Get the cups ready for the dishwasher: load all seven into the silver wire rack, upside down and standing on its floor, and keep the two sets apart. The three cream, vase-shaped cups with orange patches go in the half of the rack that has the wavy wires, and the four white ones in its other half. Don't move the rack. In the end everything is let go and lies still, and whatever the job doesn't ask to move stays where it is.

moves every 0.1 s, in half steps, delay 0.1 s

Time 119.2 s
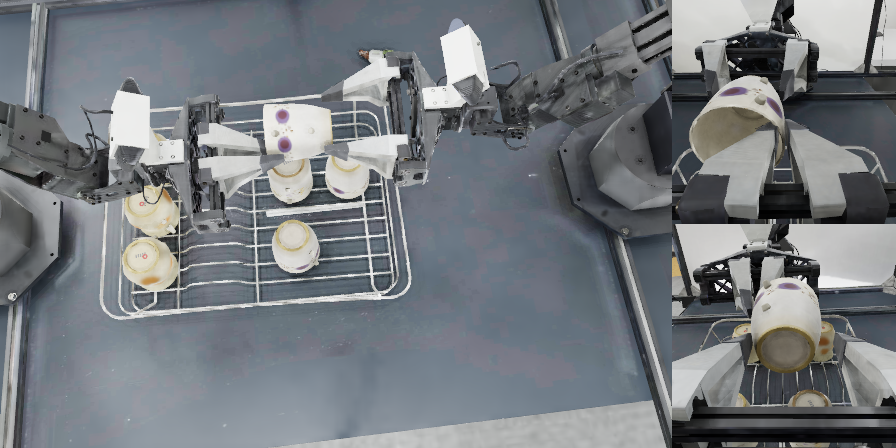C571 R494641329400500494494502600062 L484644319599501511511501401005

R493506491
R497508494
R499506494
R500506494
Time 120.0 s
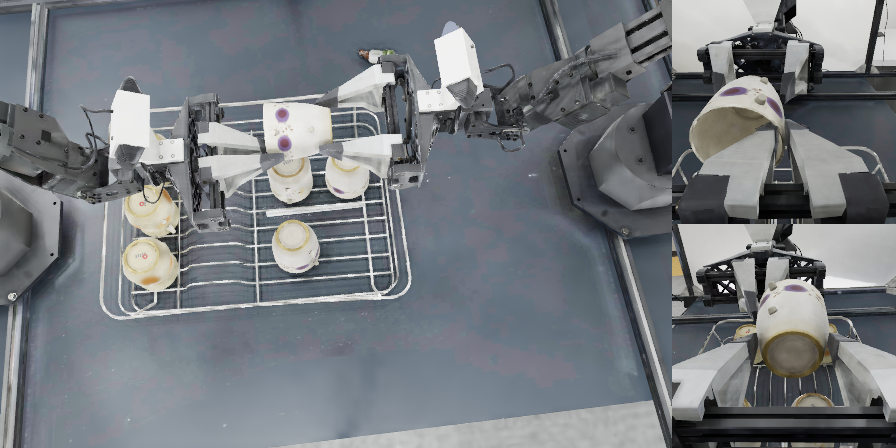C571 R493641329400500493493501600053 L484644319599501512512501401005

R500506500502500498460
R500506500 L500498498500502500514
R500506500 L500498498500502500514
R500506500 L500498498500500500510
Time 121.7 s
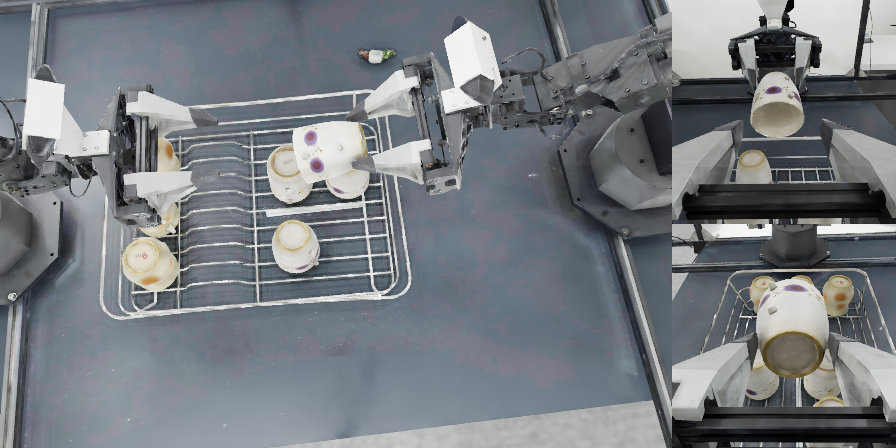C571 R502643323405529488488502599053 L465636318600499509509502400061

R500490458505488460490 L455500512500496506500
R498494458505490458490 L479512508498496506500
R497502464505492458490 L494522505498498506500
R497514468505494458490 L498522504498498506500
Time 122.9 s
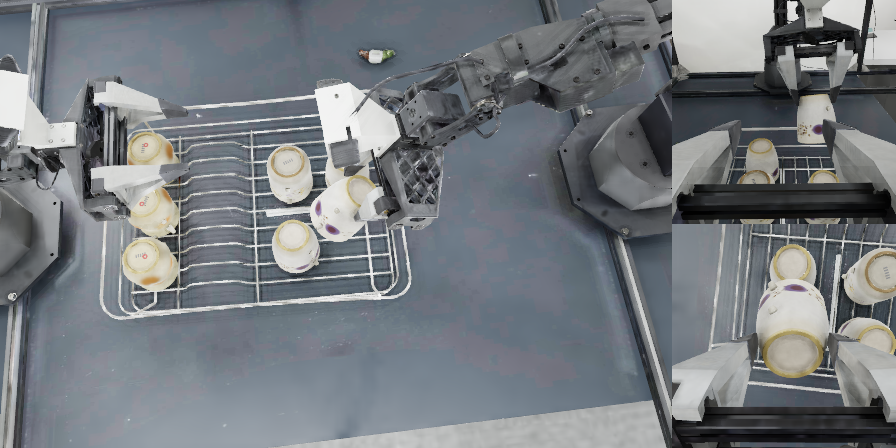C571 R502655311457590489481503598053 L459635320599501510510502401061

R501532492510502457490
R501532492510502457490
R500534494511502459490
R502532494509502463490
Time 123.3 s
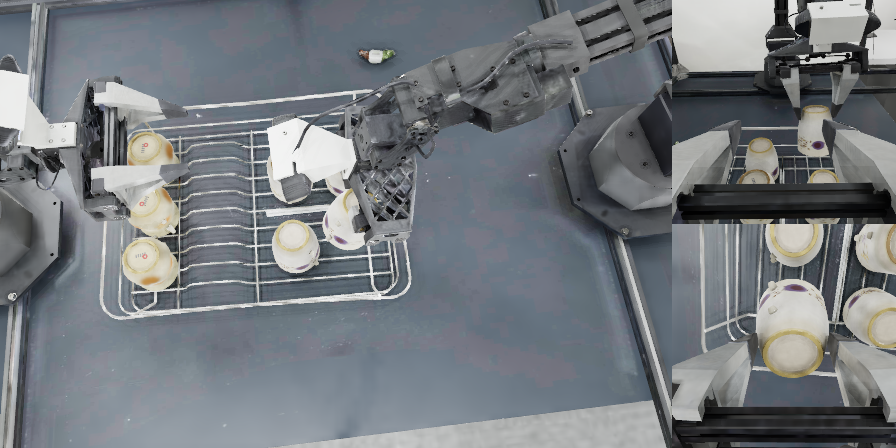C571 R503663311484599495482502598053 L459635320599501510510502401061

R502522494506502476490
R500514496503502486490
R500512496503500492490
R500512496502500494490
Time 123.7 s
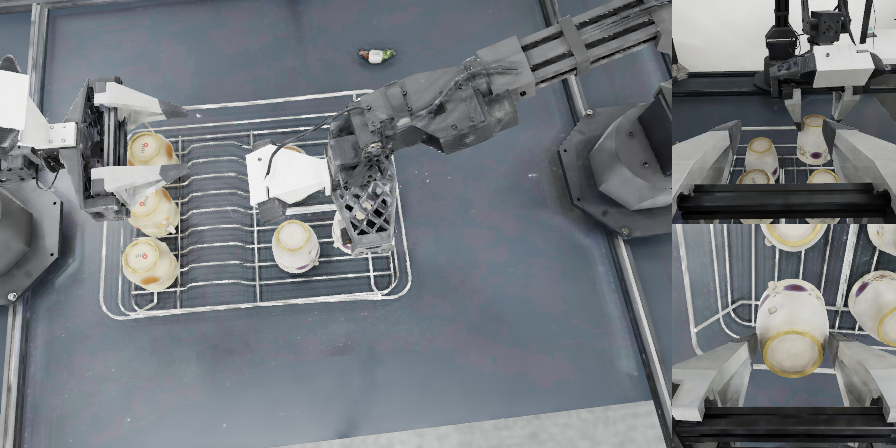C571 R503668310496600498483501598053 L459636320599501510510502401061

R498508496
R499506494502500496490
R498504496
R498506496500500496490
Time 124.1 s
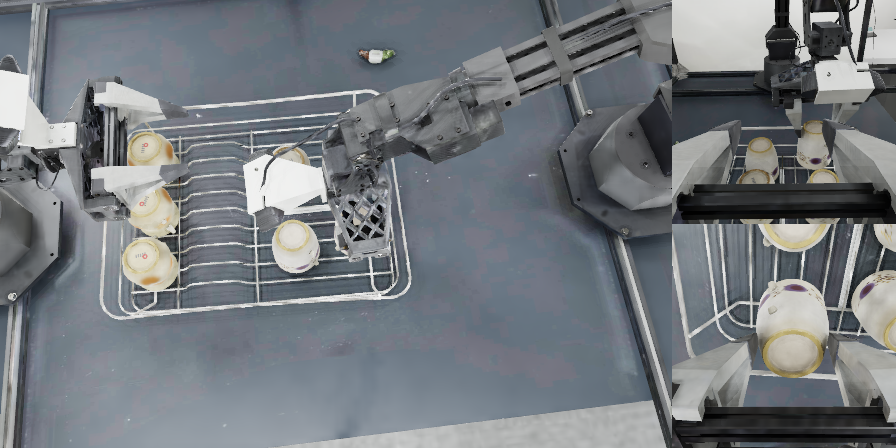C571 R503672310500600499483501598053 L459636320599501510510502401061

R498502496
R498496496
R500490498
R498488498
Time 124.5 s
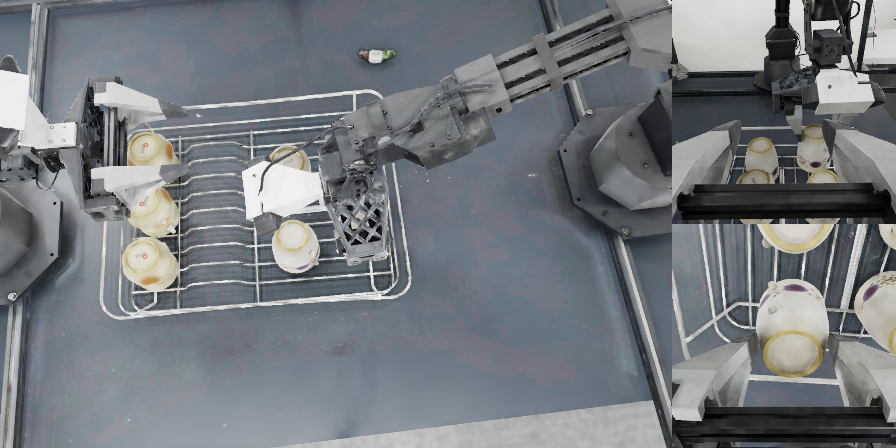C571 R503673310501600499483501598053 L459636320599501510510502401061

R498488498
R500488498
R498490498
R498492498
R498492498
R500492498
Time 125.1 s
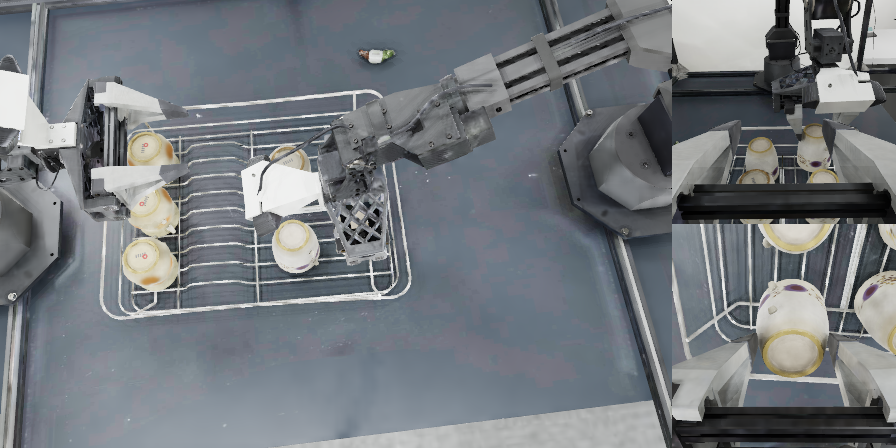C571 R503673310501600499483501598053 L459636320599501510510502401061

R500494498
R500494498
hold
hold
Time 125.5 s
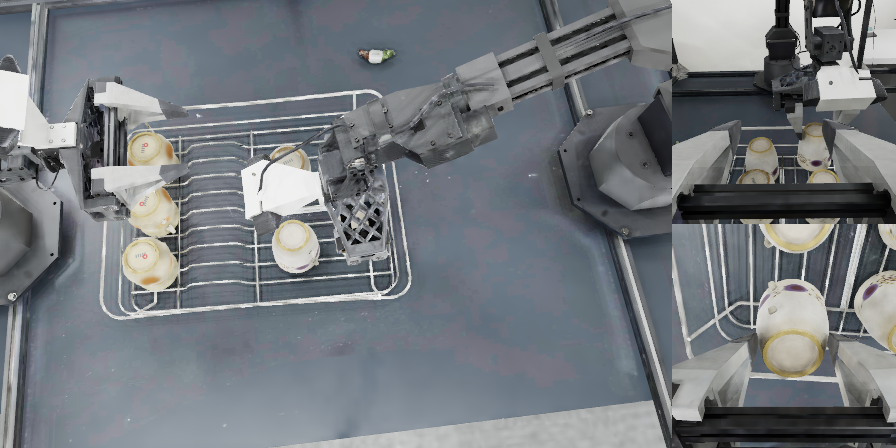C571 R503672310501600499483501598053 L459636320599501510510502401061

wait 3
R496512498502500504490
R493524493501500506490
R495532494
R502542496502500500490
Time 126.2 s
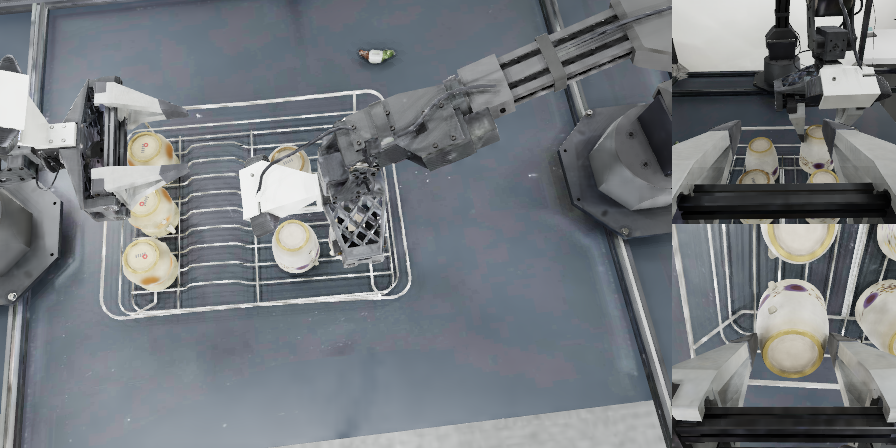C571 R501672308496600498483501599053 L459636320599501510510502401061

R506546500
R510546503
R512540505502498494490
R512536505502498494490
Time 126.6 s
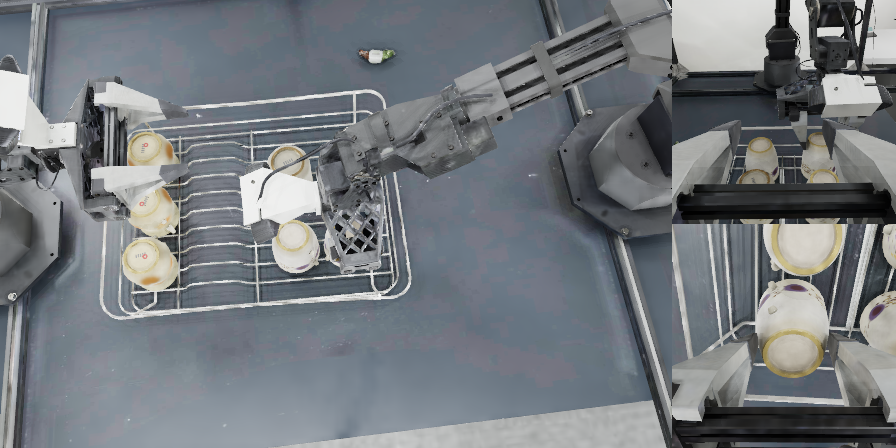C571 R500676308494600498483501599053 L459636320599501510510502401061

R514530505502498494490
R512526505502498494490
R514524505503500492490
R512522505502500494490
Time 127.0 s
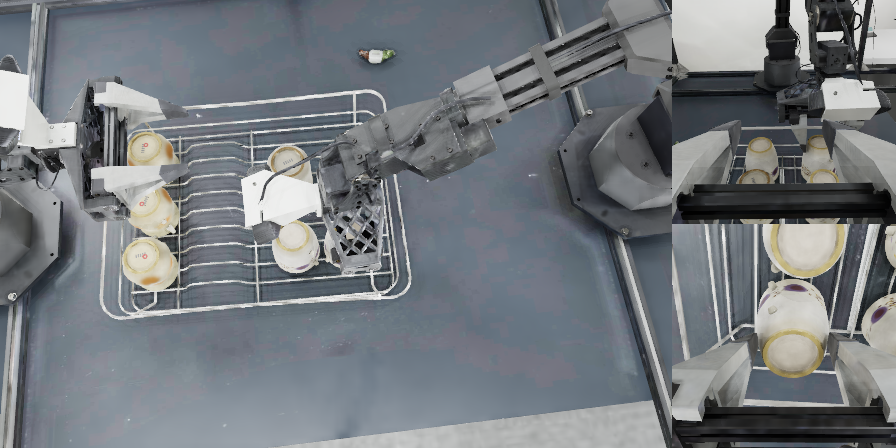C571 R500677308494600498483501599053 L459636320599501510510502401061

R512522505502498494490
R510518505
R506512502502500496514
R502506502500500498511
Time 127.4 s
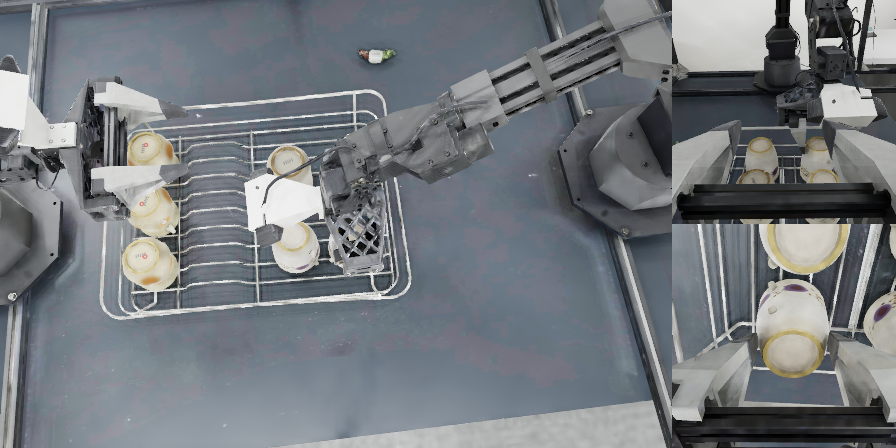C571 R502679308497600499483500599053 L459636320599501510510502401061

R502502500500500498509
hold
hold
hold
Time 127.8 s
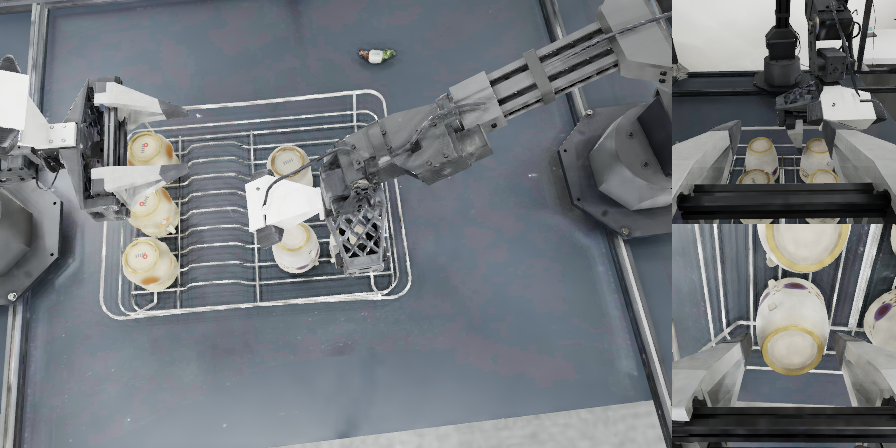C571 R502680308497600500483500599062 L459636320599501510510502401061

hold
R500482500
R500464500
R502432502
R502404500498500506500
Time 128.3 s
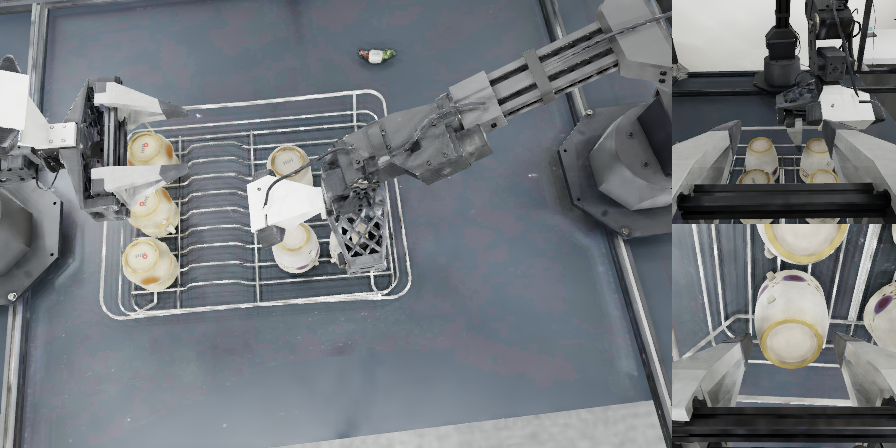C571 R504677309500600500483500599062 L459636320599501510510502401061

R514386503497500508500
R527378508498500506500
R539388511500500506500
R547404512
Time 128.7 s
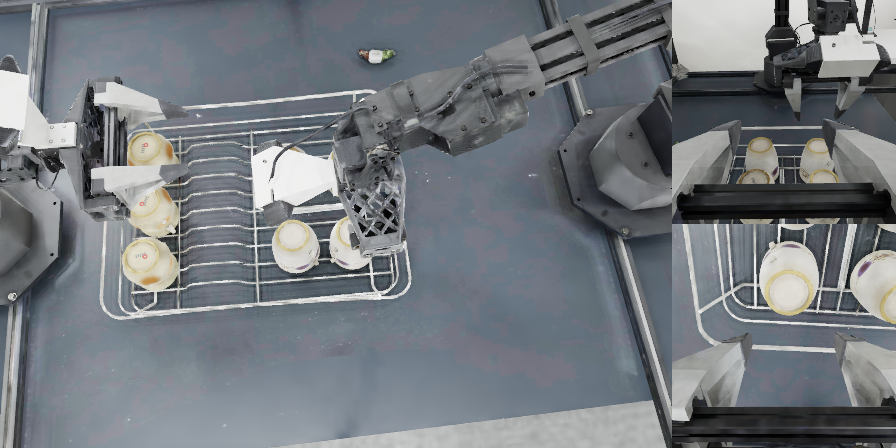C571 R509660310499600500484500599062 L459636320599501510510502401061

R547432512
R549454510
R532476507
R516488501
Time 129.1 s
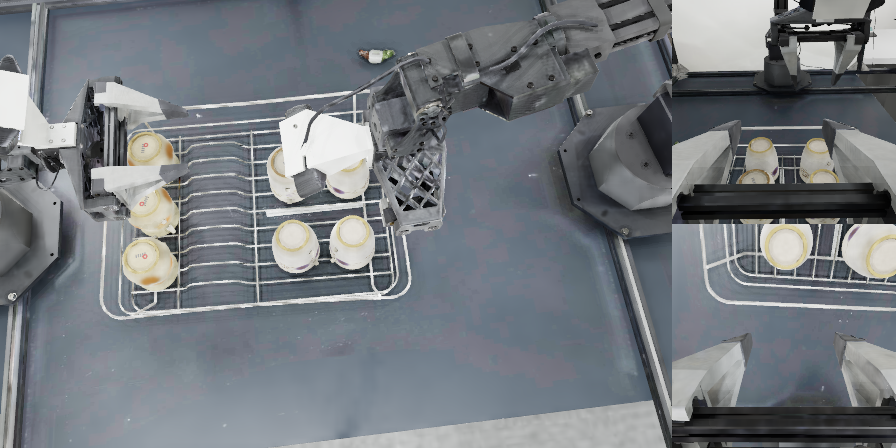C571 R516650312497600500483500599062 L459636320599501510510502401061

R506496500
R504496500
R504496500
R504496500
R502498498
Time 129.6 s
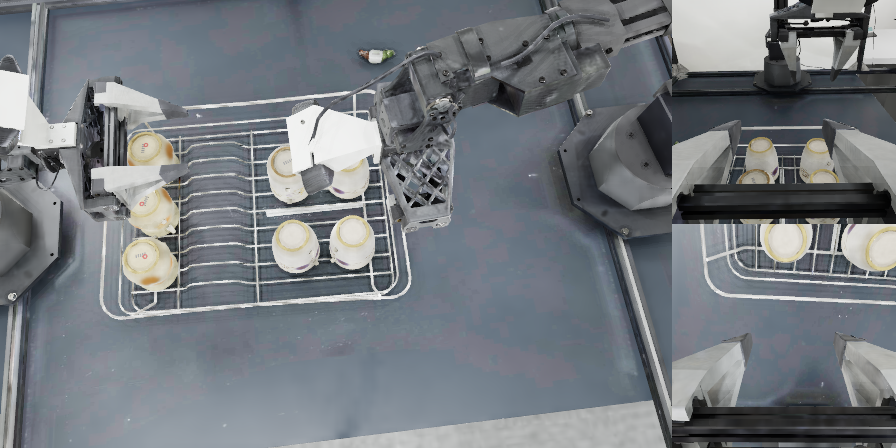C571 R516650312497600500483500599062 L459636320599501510510502401061

hold
hold
hold
hold
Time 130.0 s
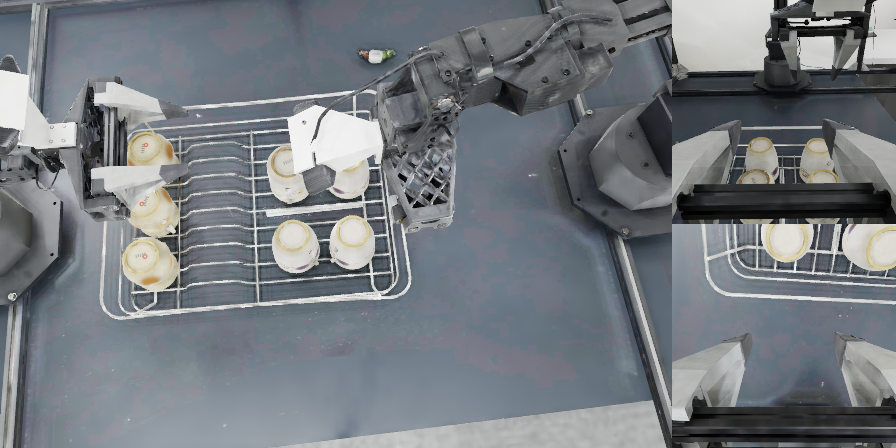C571 R516650312497600500483500599062 L459636320599501510510502401061

hold
hold
hold
hold
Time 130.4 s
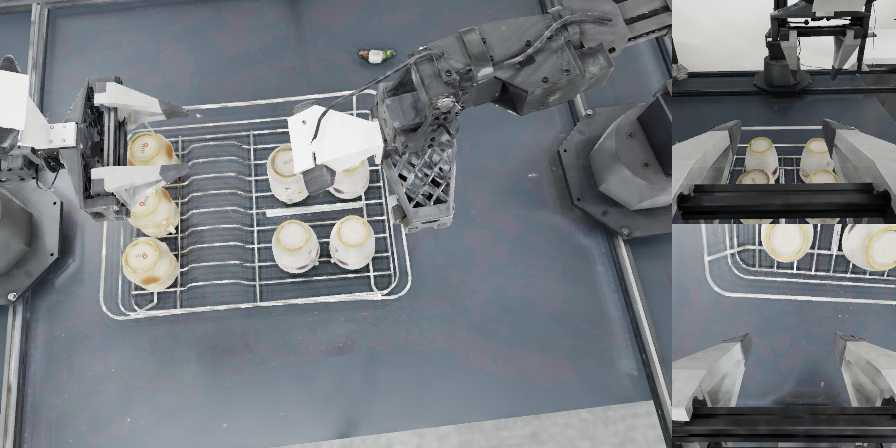C571 R516650312497600500483500599062 L459636320599501510510502401061

hold
hold
hold
hold
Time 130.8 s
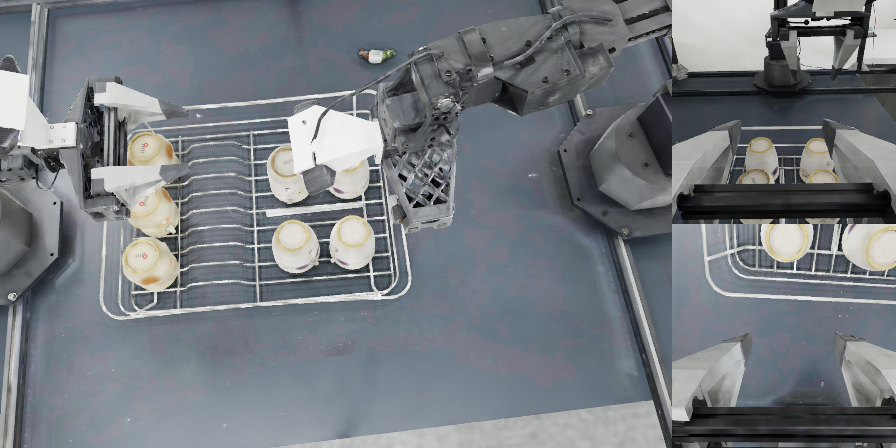C571 R516650312497600500483500599062 L459636320599501510510502401061

done
